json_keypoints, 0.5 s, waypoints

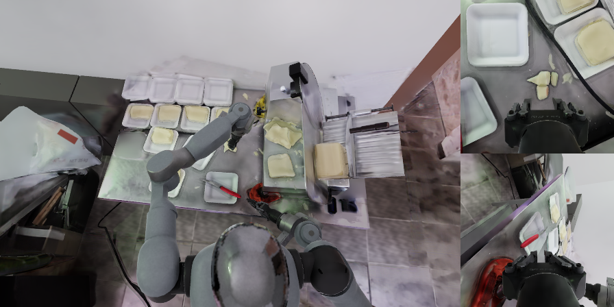R 275 -61 121, 58 64 -50, 34 37 87, 15. L 568 -21 57, 5 6 -100, 83 -55 1, 45. Camera -3 30 1306, 39 -2 -92, -6 -100 -1
{"right": {"points": [205.4, -138.3, 181.1, 269.3, -67.6, 106.1, 281.1, -54.7, 136.7]}, "left": {"points": [562.2, -27.8, 176.8, 595.1, -38.7, 57.4, 540.9, -2.7, 56.9]}}

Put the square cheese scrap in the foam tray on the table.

{"right": {"points": [205.6, -138.3, 180.9, 269.3, -67.9, 105.4, 281.5, -54.6, 136.9]}, "left": {"points": [569.5, -25.5, 163.1, 602.0, -35.9, 43.4, 545.5, -0.7, 43.5]}}
